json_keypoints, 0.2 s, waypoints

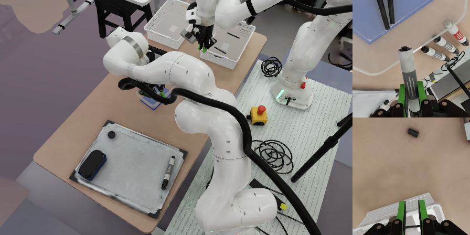R 436 -255 130, 0 1 -100, 96 -28 0, 22. L 472 82 107, -62 4 -78, -45 -84 31, 19. Camera 50 710 1151, 26 -46 -85, -87 -49 0
{"right": {"points": [435.6, -255.3, 249.5, 415.5, -248.7, 129.6, 455.8, -260.4, 129.5]}, "left": {"points": [546.5, 77.6, 200.9, 463.1, 66.0, 113.3, 480.4, 98.4, 101.1]}}

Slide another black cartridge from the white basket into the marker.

{"right": {"points": [407.4, -310.4, 248.7, 396.4, -292.5, 128.6, 419.1, -328.1, 128.7]}, "left": {"points": [556.9, 66.8, 197.4, 471.3, 69.5, 112.8, 479.9, 86.5, 107.0]}}
